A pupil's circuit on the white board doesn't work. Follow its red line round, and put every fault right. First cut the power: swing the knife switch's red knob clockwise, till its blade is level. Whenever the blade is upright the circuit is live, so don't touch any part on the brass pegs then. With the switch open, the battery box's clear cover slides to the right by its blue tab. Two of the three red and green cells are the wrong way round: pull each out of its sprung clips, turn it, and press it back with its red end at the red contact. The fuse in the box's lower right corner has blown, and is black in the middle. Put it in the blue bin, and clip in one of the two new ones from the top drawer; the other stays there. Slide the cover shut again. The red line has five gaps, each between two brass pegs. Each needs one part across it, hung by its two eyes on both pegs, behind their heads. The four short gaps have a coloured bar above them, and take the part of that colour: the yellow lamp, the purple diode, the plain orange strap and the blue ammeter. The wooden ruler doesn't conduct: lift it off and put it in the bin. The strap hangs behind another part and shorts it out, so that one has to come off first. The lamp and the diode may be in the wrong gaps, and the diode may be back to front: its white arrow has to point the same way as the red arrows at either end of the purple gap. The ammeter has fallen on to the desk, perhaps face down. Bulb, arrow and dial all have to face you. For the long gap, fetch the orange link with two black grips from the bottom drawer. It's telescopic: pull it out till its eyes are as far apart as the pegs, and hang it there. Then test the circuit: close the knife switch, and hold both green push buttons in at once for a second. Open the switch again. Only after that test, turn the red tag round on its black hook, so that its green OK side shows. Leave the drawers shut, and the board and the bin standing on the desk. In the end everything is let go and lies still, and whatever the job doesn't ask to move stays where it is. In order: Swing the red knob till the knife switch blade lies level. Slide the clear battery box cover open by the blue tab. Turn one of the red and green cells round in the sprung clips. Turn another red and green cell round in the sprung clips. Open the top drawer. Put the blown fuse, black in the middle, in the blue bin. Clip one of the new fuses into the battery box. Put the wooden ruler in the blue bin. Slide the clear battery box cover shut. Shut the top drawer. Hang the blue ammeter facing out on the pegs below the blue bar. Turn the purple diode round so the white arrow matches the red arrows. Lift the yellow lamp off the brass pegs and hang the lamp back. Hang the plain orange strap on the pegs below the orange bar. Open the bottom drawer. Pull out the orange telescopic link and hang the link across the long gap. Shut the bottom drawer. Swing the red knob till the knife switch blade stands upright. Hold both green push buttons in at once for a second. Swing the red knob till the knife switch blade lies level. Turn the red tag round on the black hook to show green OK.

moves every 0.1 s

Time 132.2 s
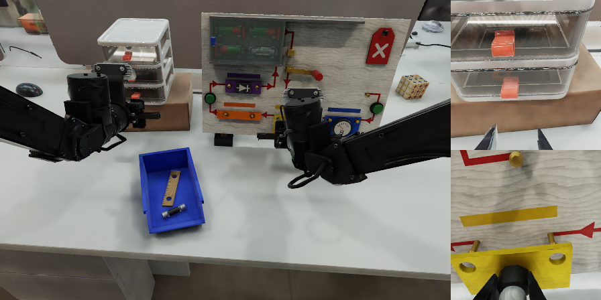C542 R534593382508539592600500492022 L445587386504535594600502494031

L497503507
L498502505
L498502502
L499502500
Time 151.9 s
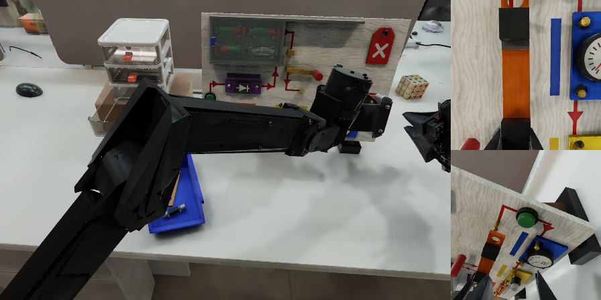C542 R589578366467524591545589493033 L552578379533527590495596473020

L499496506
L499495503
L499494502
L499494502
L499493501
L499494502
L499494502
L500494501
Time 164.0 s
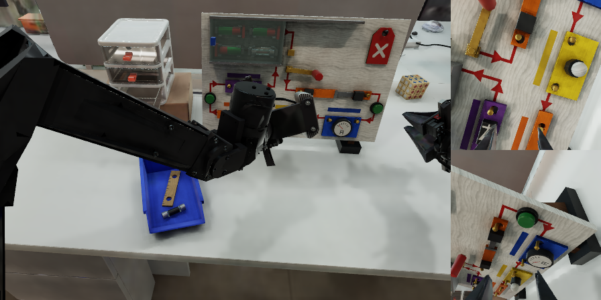C542 R589578366467524591545589493033 L517579369535525590529589464031

L467497488495492486500
L472497490495493488500
L470497491496492487500
L466500489495492486500
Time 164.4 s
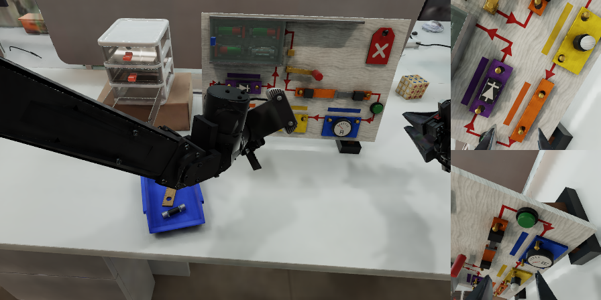C542 R589578366467524591545589493033 L506579365530527591545581461031

L471499491496493488500
R486495502500503499500 L474498492497493488500
R473489505500507499500 L473500492496493488500
R465485507499509499500 L470501491496492487500
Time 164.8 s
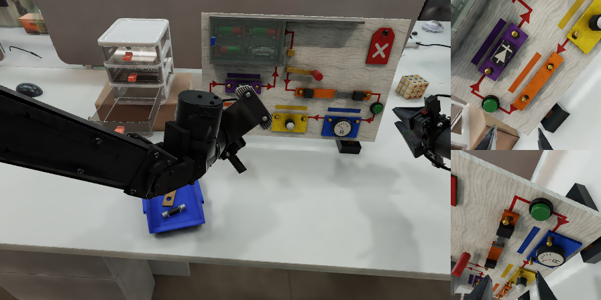C542 R582575367471524593546588492033 L496579361526528592559571462031

R482492505499508500500 L481500494498495491500
R484493505499509499500 L481502495498495491500
R478489507499511499500 L477502493497494490500
R467484507499510499500 L472501492497493488500
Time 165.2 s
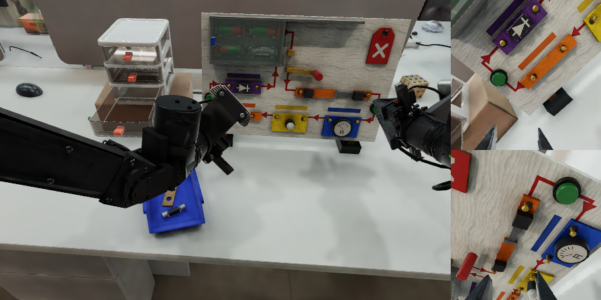C542 R572571370480525595547587487033 L488580359522529593570562464031

R482490505500508500500 L481500495498495492500
R484492505499509499500 L482503495498496492500
R478490506499510499500 L477504494498495490500
R467486507499510499500 L471504493497493488500
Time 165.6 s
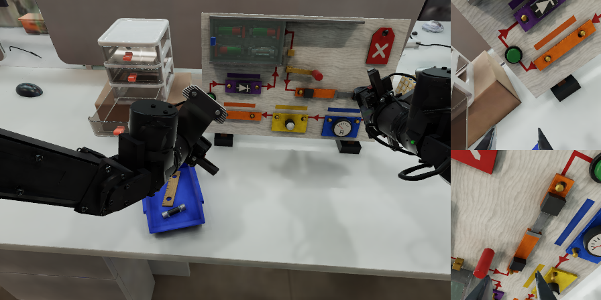C542 R562566372489525596547586483033 L479581358519530593578553467031

R482493505499508499500 L482501496499495491500
R484494505499509499500 L483503496499495491500
R478492507499511499500 L478505494498494490500
R467487507499511499500 L471505494498492488500
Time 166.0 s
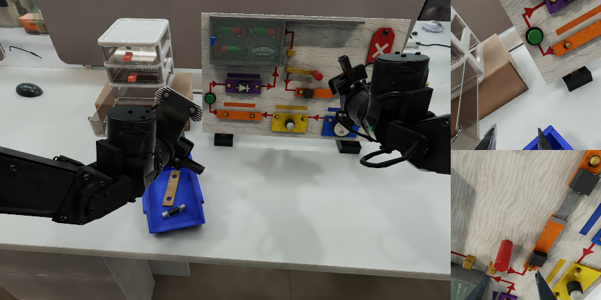C542 R552562374499525597547586478033 L471583356515531594586542473031

R481493504499508499500 L482502496499495491500
R493500513499506499500 L479504495498495490500
R496504524499506499500 L471505494498493487500
R494503522499504499500 L472505495498493489500
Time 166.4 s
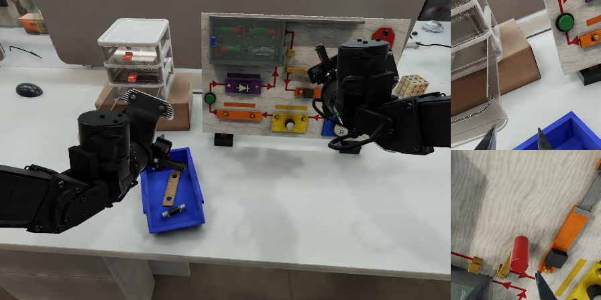C542 R547561380506525597546585475033 L461584355510532594593530480031

R499502510499503500500 L473506494498493488500
R501501503 L469507493498492486500
L473506494498493488500
L473505496498493488500
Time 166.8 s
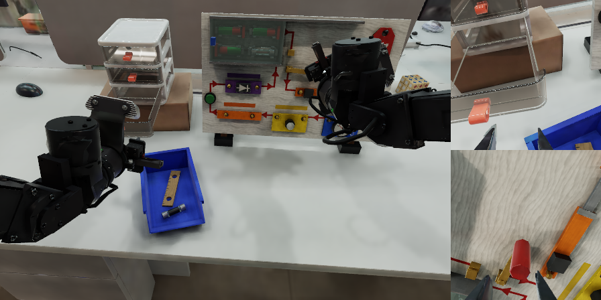C542 R547561382507526596546585474033 L451585354506533594598515489031

L469507497497493486500
L474509497497494489500
L487506508498497493500
L495503520498499496500
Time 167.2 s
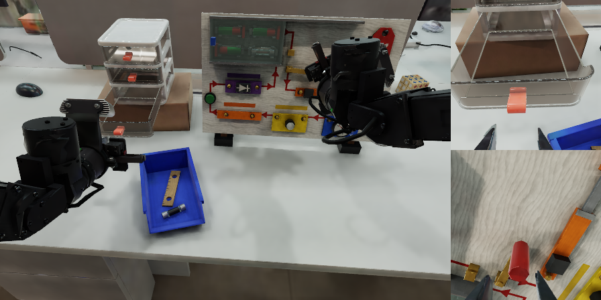C542 R547562382508526596546585473033 L443587356503536593600503495031

L498500530
L499499533
L500500535
L500498537
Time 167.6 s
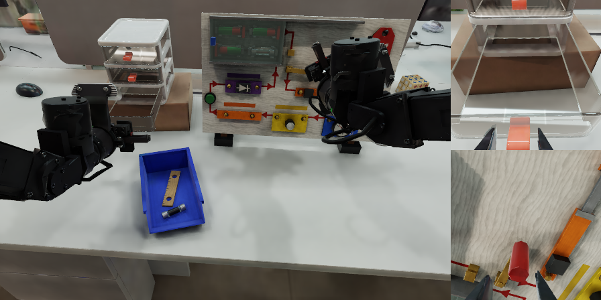C542 R547562382508526596546585473033 L443587369503536593600501496031

L500498531
L500498532
L500500535
L501500531
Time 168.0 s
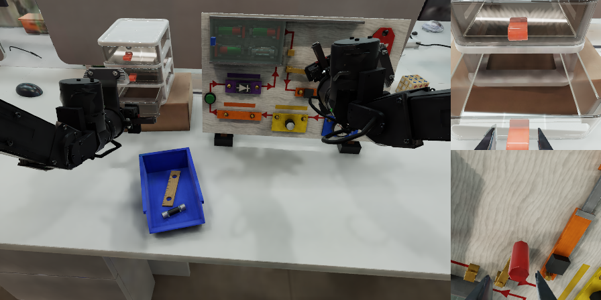C542 R547562382508526596546585473033 L443587382503536593600501497031

L501500531501500501500
L501500534
L500500528
L500500521
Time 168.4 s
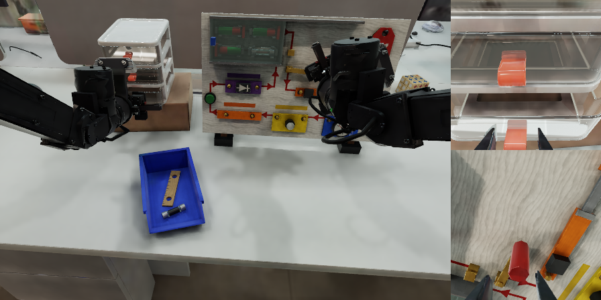C542 R547562382508526596546585473033 L444587394502535594600501497031

L500500519
L500500512
L500501504
hold
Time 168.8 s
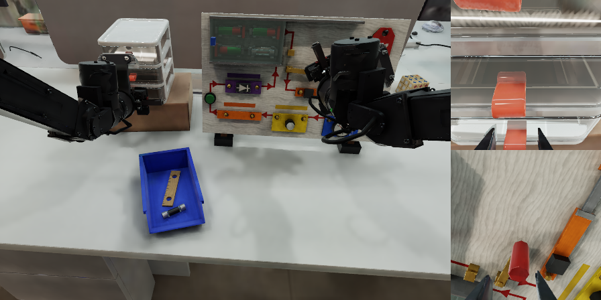C542 R547562382508526596546585473033 L444587397502535594600501497031

hold
L500501491
L500501485
L500499482
L500495490
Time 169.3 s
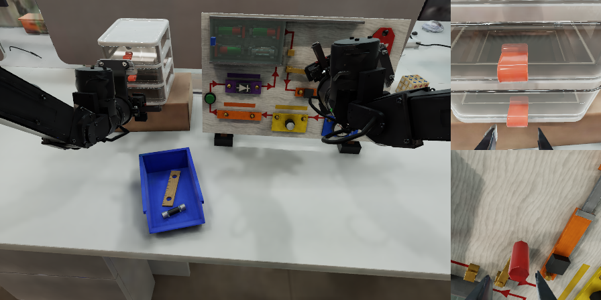C542 R547562382508526596546585473033 L443588393502536593600501497031

L500495492
L501497491
L500497491
L500496491
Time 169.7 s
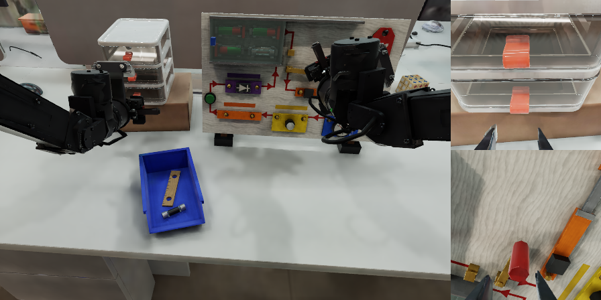C542 R547562382508526596546585473033 L443588390502536593600501497031

L501496491
L501497492
L501497493
L500497496
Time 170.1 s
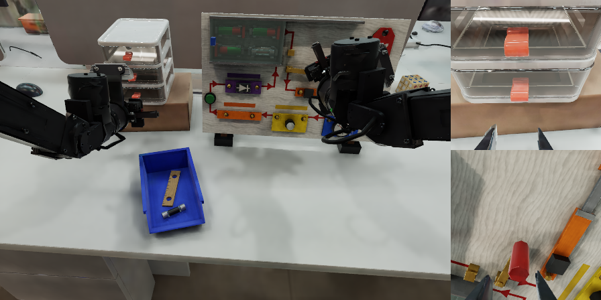C542 R547562382508526596546585473033 L443588387503536593600501496031

L500497498
L500498499
L500498499
L500498499
L500498499
L500498499
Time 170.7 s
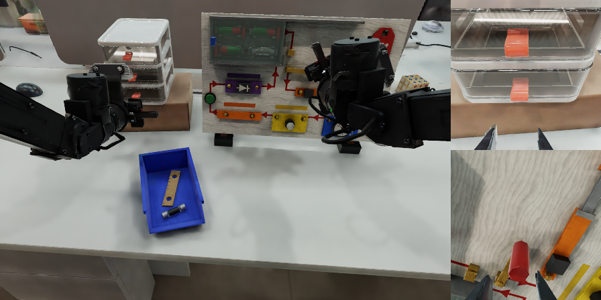C542 R547562382508526596546585473033 L443588387503535593600501496031

L500498499
hold
hold
hold
R500502507
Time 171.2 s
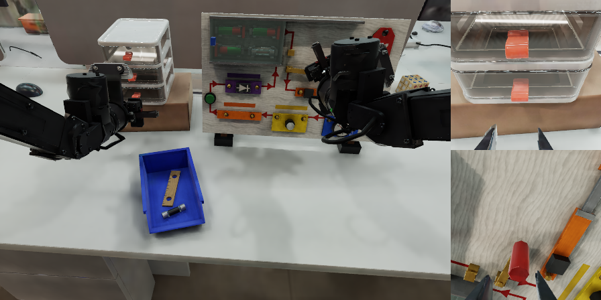C542 R547562382508526596546585473033 L443587387503535594600502497031

R500503513
R501504517
R501503518
R499495513500499497500
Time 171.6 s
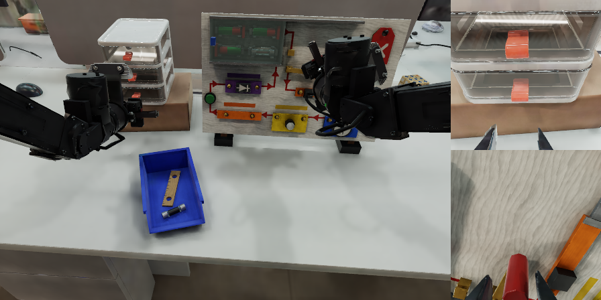C542 R548563388509527596546585472033 L443587387503535594600502497031

R497488507500498494500
R494481505500496490500
R492479505500496487500
R487473506501494484500
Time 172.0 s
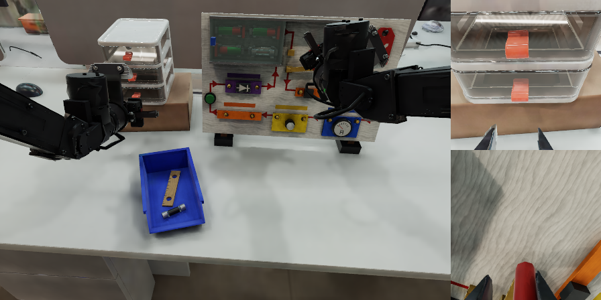C542 R547558391511527596557577471033 L443587387503535594600502497031

R481472506501493482500
R474476504500492481500
R470480501499491481500
R468487499498491481500
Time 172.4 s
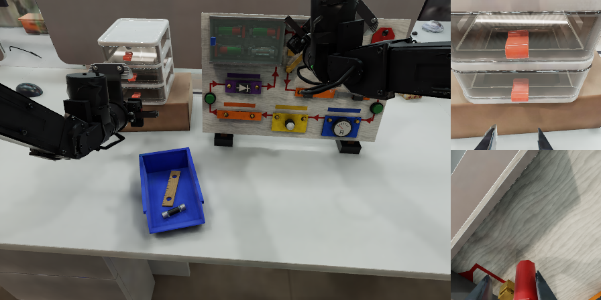C542 R540549393511526596575562475033 L443587387503535594600502497031

R468491498498492481500
R472495498499493484500
R476498498499494488500
R486499499499496493500
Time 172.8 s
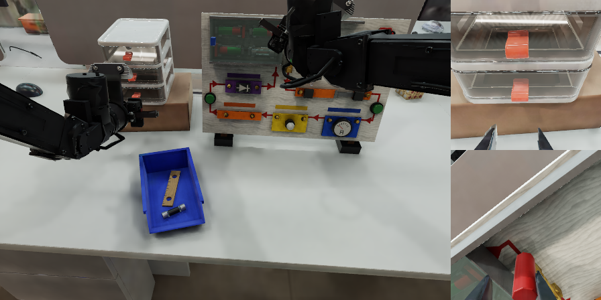C542 R531547393510526596586546478033 L443587387503535594600502497031

R492500499499497497500
R495500499 L515499499500502502469
R494499499 L530498498501503504469
R494499499 L539497498502504505483
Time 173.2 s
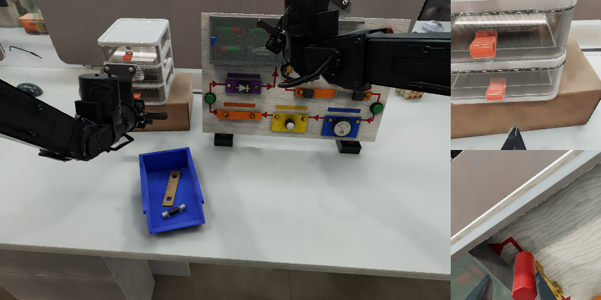C542 R531547393510526596587545478033 L450587386505535594600505493000

R495498491 L537496498502503506500
R497497483 L535496499503502506500
R500495479 L534497499502502506500
R515499483502500500467 L535498499502502506500
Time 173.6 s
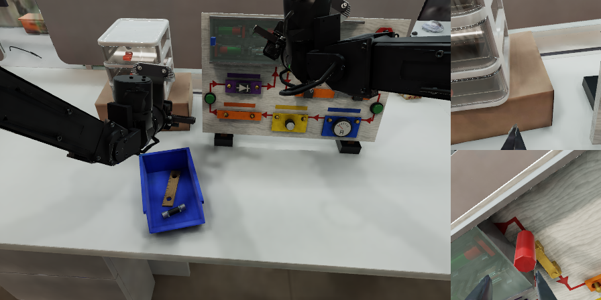C542 R529548387507528596588544481026 L465585384506531595599512489000

R527507487502501498467 L535497499502502507500
R531512490501501497481 L535499498502502507500
R533512494502500497500 L535498499502502506500
R533513496502500497500 L536498500502502506500
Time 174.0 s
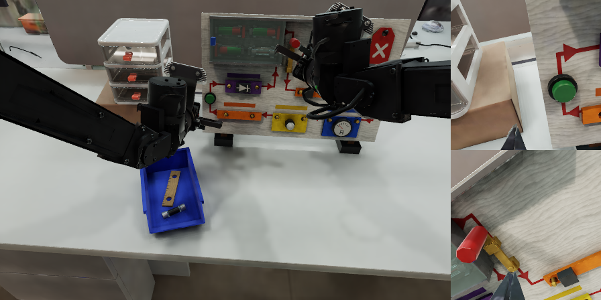C542 R539554383508528596589540481000 L479584383508529596597520486000

R532514497502499497500 L535499499502502506500
R533514497502499497500 L524503507501501505500
R533514497502499497500 L513506516500500504500
R532513497502500497500 L506506519
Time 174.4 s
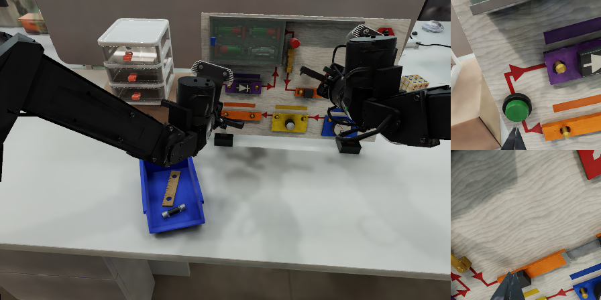C542 R551562381508528596591536482000 L488584385509526596595525484000

R532514497502500496500 L502506512
R533514497502499496500 L500505505
R532514497502499496500 L499504501
R533514497502499496500 L500503501
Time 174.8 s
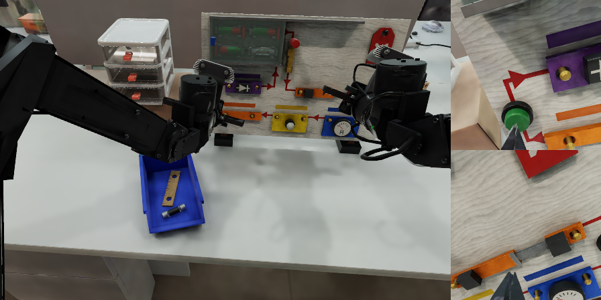C542 R563570379508528596593532483000 L488584387508527596595526485000

R533515496502499496500 L500504501
R531514496502499497500 L500503501
R530514497502499497500
R527513498502499497500
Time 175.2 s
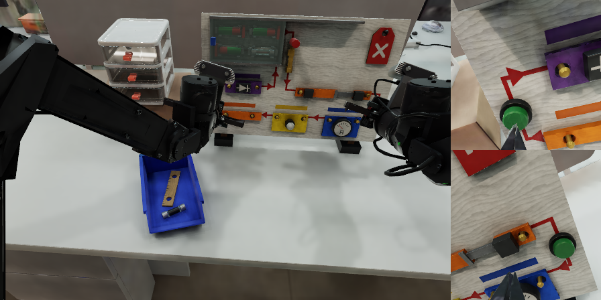C542 R574576377508527596595528484000 L488585387508527596595526485000

R523513499501499497500
R519510499501500497500
R514507499
R509505503
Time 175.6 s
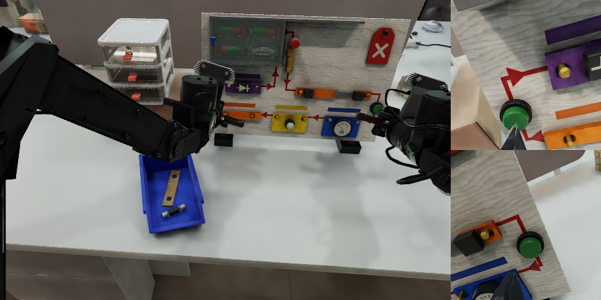C542 R580580377508527596595526485000 L488585388508527596595527485000

R507504507501500499500
R506502508
R506500508
R506500507
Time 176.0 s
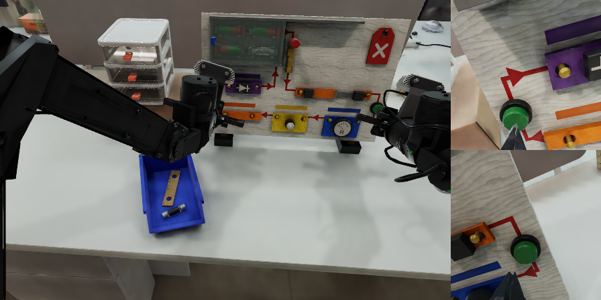C542 R581582380507528596596525485000 L488585388508527596595527485000

R506501507
R506501507
R505500505
R504499502
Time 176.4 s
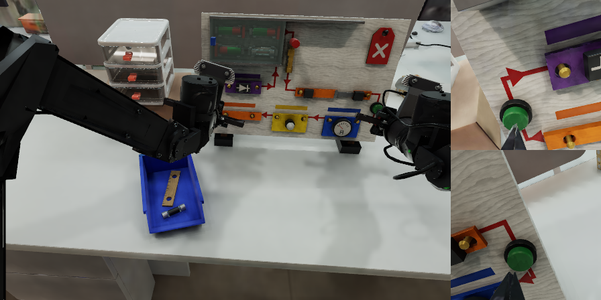C542 R582583382507528596596525485000 L488585388508527596595527485000

R503498501
R503497501
R503498500
R503498500
R503499500
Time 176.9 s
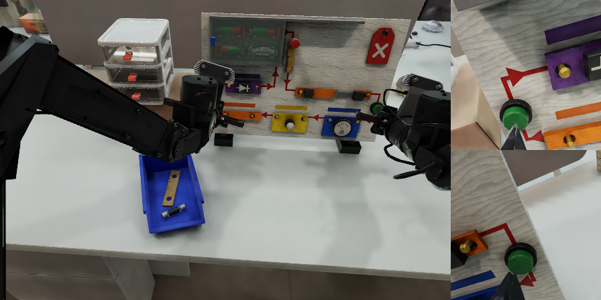C542 R582583382508527596596525485000 L488585388508527596595527485000

hold
hold
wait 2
R501502503 L500501503
R502502506 L500501506
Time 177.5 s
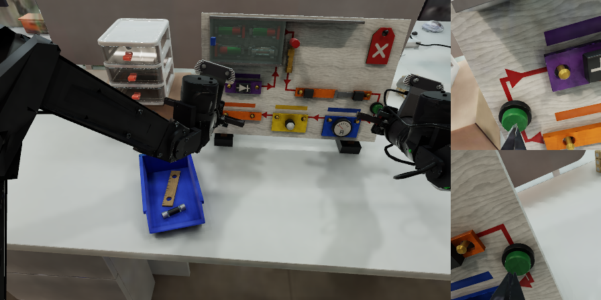C542 R583583382508527596596525485000 L489585388508527596595526485000

R502501508 L500502507
R502500507 L500502507
R501501507 L501502506
R500501507 L502501506
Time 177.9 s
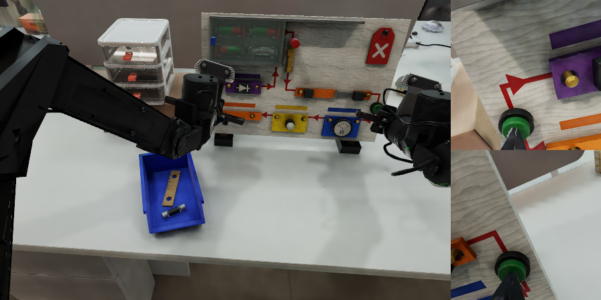C542 R584584385509527596596525484000 L489586391507527596595526485000

R499499505 L502501504
R499498503 L501500502
R499498502 L501500500
R499499501
R499499501
R499498501
R499499501
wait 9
R499495488 L501497485
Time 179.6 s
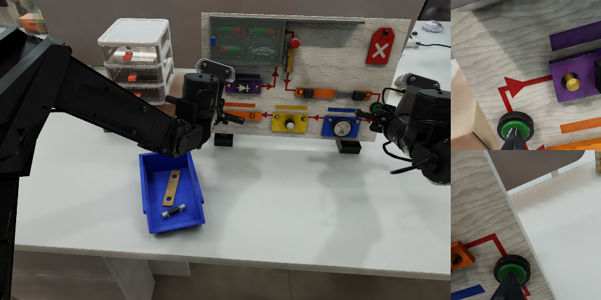C542 R584584385509527596596525484000 L489586391508528596595527485000

R498492474 L501493471
R498493477 L499492476
R488489487501500501530 L509489480503503494524
R476484490500501503530 L515492478503506489524
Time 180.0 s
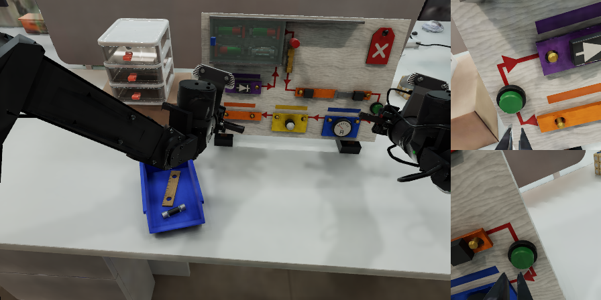C542 R581579379508526596596526486017 L489585382512528595595525481014

R475483491500501503521 L517492479503507488517
R477484495499502504500 L520491481503508488500
R476484498498503504500 L519492482503508487500
R473481498499503505500 L520493482503508487500
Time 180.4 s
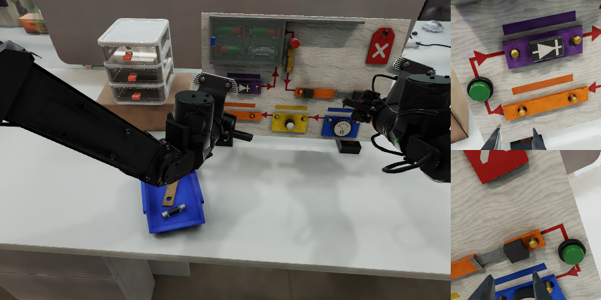C542 R570572378507525596594530486029 L496584374526524594595512471024

R471481498499503505500 L521492482503508487500
R472482499499503505500 L521491481502509486500
R473482499499503505500 L520491482502509487500
R474482498499503505500 L520492482502509487500
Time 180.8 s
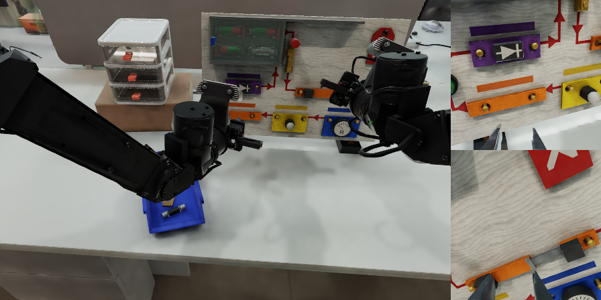C542 R558564379507525596592535484029 L503583368539518590592498460024

R473481498499503505500 L521493481501509487500
R473481498499503504500 L521493481501509487500
R473481499499503504500 L521494481500509487500
R473484499498503504500 L521495481500510487500
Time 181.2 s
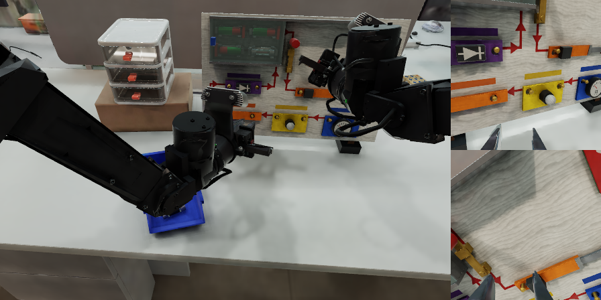C542 R546554380507524597590540484029 L510581360552512585585485450024

R473486499498503504500 L520497481499510488500
R473486500498503504500 L520497481499510488500
R473485501498503504500 L521496480499510488500
R474485501499503504500 L520496480499510489500
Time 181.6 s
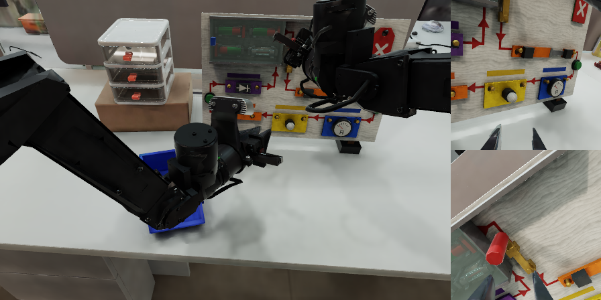C542 R534547382507525597588545483029 L517580353564505577575473440024

R484494512499503503500 L523496477498512487500
R493504524498503501500 L527496475498514485500
R501510527498502500500 L519497482499509489500
R503510524 L508496491500504495500
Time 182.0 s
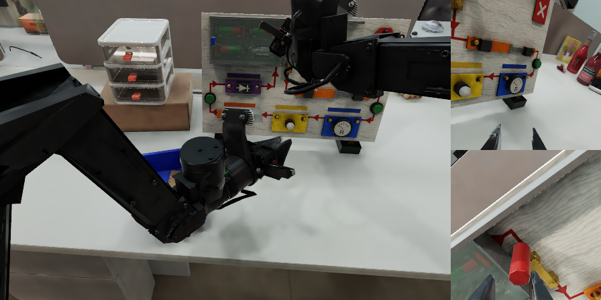C542 R531547390508526596586547480029 L525579346574498567561462431024

R507507513499501503500 L500496498
R512506503500501505500
R518507499500503509500
R521507498501503512500
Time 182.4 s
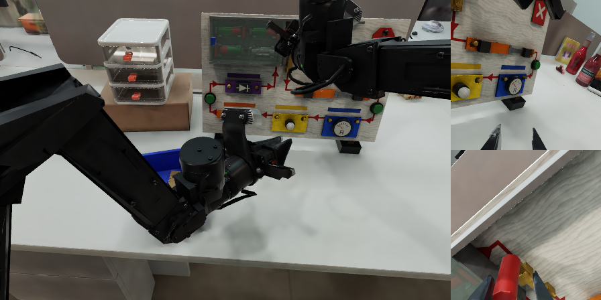C542 R535549392506525597582554481029 L525579346574498567561462431024

R526512498500506515500 L499498500
R528518498499507517500 L500498500
R525524496499506518500
R520525494499505516500
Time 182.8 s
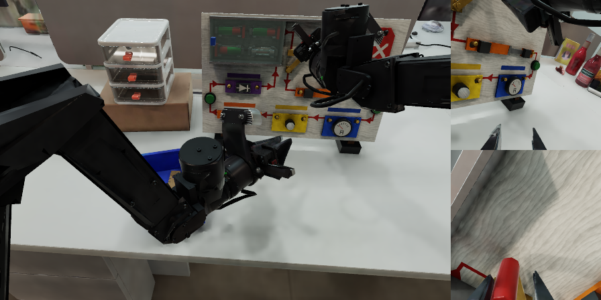C542 R544554391508525597568570477029 L525579346574497567561462431024

R512517495499503511500
R507513495499503510500
R505512495500503510500
R506514495500503509500
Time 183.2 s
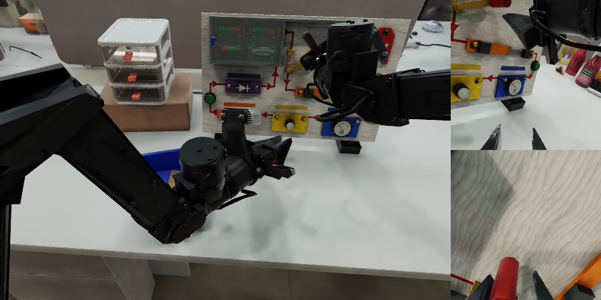C542 R547559390508525597557578475030 L525579346574497567561461431024

R505513495499502507500
R504511495499502505500
R503510496499502505500
R503511496499502505500
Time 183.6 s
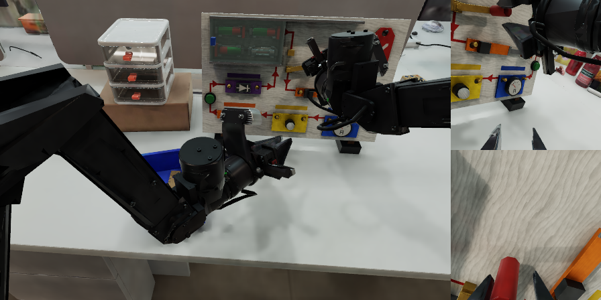C542 R548562389507525597551582475030 L525579346574497567561461431024

R503511496499502505500
R503511496499502504500
R503508497499502502500
R503507497
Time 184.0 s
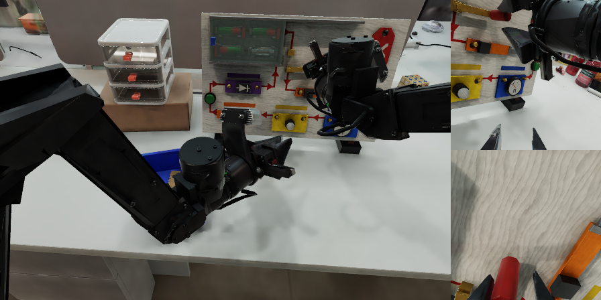C542 R548563389507524597547585475030 L525579346574497567561461431024

R503506498
R503506498
R503506498
R504506498
R503505498
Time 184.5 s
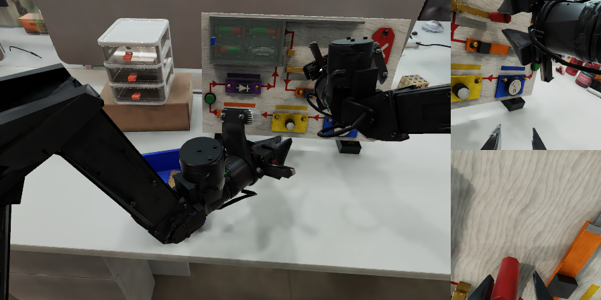C542 R548564388507525597546585475030 L525579346574497567561461431024

R503504499
R503502499
R502502499
hold
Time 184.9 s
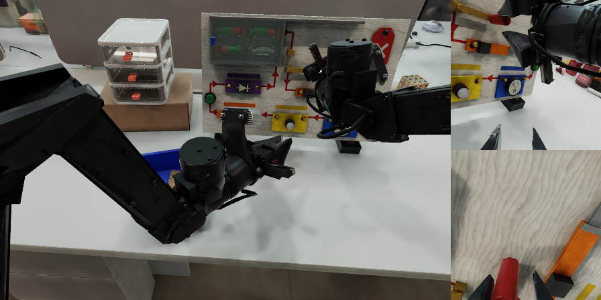C542 R548564388508525596547585474030 L525579346574497567561461431024

hold
hold
hold
R498494487
R496489473
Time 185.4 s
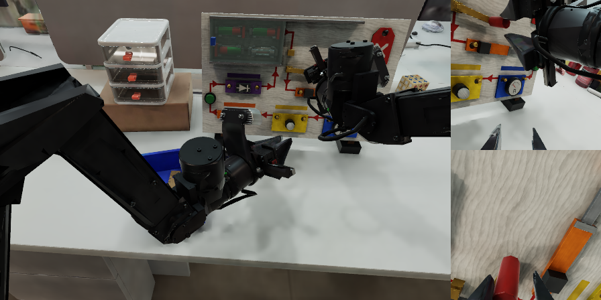C542 R549564385509526596547584473030 L525579346574497567561461431024

R505484476500498493530
R513484485499495486530
R518485497499493480518
R517486502500492478500
